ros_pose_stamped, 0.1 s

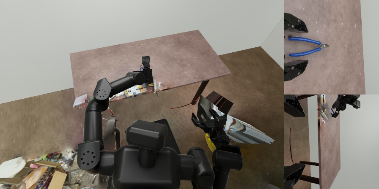R 375 -326 109, 93 28 -25, 29 -96 -1, 82. L 706 38 39, 69 14 -70, 20 -98 0, 40. Camera -131 30 1031, 54 1 -84, 5 -100 2
right_pose: {position: {x: 0.3751, y: -0.3259, z: 0.1091}, orientation: {x: -0.781, y: -0.113, z: -0.607, w: 0.091}}
right_gripper: {position: 0.0824}
left_pose: {position: {x: 0.7063, y: 0.0383, z: 0.0390}, orientation: {x: -0.919, y: -0.093, z: -0.382, w: 0.039}}
left_gripper: {position: 0.0401}

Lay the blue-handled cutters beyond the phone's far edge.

left_pose: {position: {x: 0.6867, y: 0.0557, z: 0.0428}, orientation: {x: -0.919, y: -0.092, z: -0.382, w: 0.039}}
left_gripper: {position: 0.0298}
